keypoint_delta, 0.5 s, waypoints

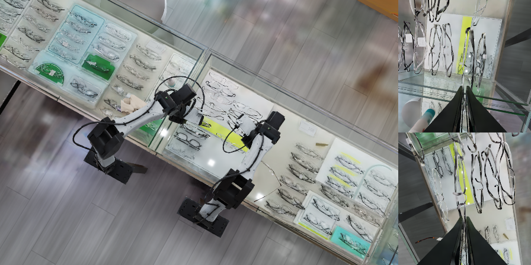R 201 1444 175, -22 97 13, 70 6 71, 8. L -50 1434 265, 32 95 -4, -34 8 -94, 8. Camera 1522, 0 99 13, 100 0 0

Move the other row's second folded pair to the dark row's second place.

R497534500504500505495499498 L523531494507499515503498507
